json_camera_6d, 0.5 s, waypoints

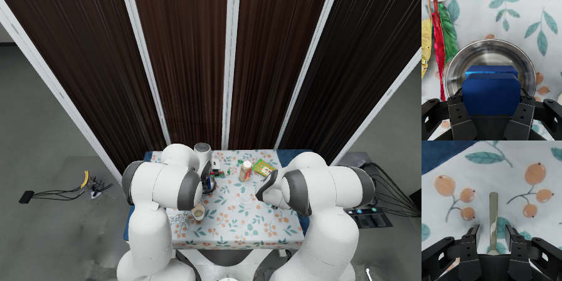R 363 357 1150, 1 65 76, -45 68 -58, 36. L -37 247 1186, 1 66 75, 11 75 -66, 59. Camera 1124, -1 -66 -75
{"right": {"position": [0.363, 0.357, 1.150], "rotation": [0.892, 0.335, -0.304, -0.452, 0.679, -0.578], "gripper": 0.036}, "left": {"position": [-0.037, 0.247, 1.186], "rotation": [0.994, -0.086, 0.068, 0.110, 0.746, -0.657], "gripper": 0.059}}

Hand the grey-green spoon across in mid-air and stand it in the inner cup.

{"right": {"position": [0.363, 0.355, 1.143], "rotation": [0.890, 0.336, -0.307, -0.455, 0.675, -0.580], "gripper": 0.000}, "left": {"position": [-0.036, 0.247, 1.186], "rotation": [0.993, -0.093, 0.074, 0.119, 0.745, -0.657], "gripper": 0.020}}
